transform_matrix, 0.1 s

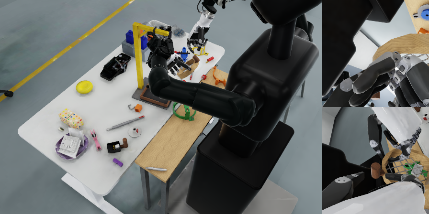R 352 -76 337, -43 77 -47, 68 -7 -73, 35, tips -15 116 192, -16 177 201, -26 128 150, -48 134 143, -69 139 137. L 333 -16 277, -76 -57 -32, 64 -54 -55, 11, tips 57 139 190, 60 173 199, 60 135 146, 80 139 136, 101 145 128. Camera -145 775 1143, 40 -48 -78, -77 -64 0
right matrix: 0.589 0.683 -0.432 0.352 0.639 -0.065 0.766 -0.076 0.495 -0.727 -0.475 0.337; gripper: 0.035; thumb: -0.015 0.116 0.192; index: -0.016 0.177 0.201; middle: -0.026 0.128 0.150; ring: -0.048 0.134 0.143; little: -0.069 0.139 0.137
left matrix: -0.140 0.640 -0.755 0.333 0.622 -0.537 -0.570 -0.016 -0.771 -0.550 -0.323 0.277; gripper: 0.011; thumb: 0.057 0.139 0.190; index: 0.060 0.173 0.199; middle: 0.060 0.135 0.146; ring: 0.080 0.139 0.136; little: 0.101 0.145 0.128

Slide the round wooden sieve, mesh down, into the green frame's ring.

right matrix: 0.587 0.683 -0.434 0.352 0.640 -0.063 0.766 -0.075 0.496 -0.728 -0.474 0.337; gripper: 0.032
left matrix: -0.140 0.639 -0.756 0.333 0.621 -0.538 -0.570 -0.016 -0.771 -0.550 -0.322 0.277; gripper: 0.000
